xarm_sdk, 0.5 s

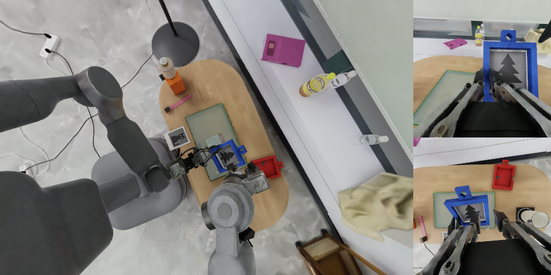R 494 -73 247, 28 3 -96, 11 -99 0, 33. L 466 31 181, 93 8 -36, 9 -100 3, 14. Camera 411 54 841, 2 6 -100, 93 -37 0
right.set_servo_cartesian([494.0, -72.8, 246.5, -179.8, -16.2, 6.0])
right.set_gripper_position(316)
left.set_servo_cartesian([465.9, 31.0, 180.7, 175.7, -68.7, 9.4])
left.set_gripper_position(135)

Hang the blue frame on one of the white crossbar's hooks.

right.set_servo_cartesian([496.8, -70.4, 227.8, -180.3, -16.2, 6.8])
right.set_gripper_position(324)
left.set_servo_cartesian([466.1, 33.6, 180.4, 176.1, -68.8, 9.1])
left.set_gripper_position(0)
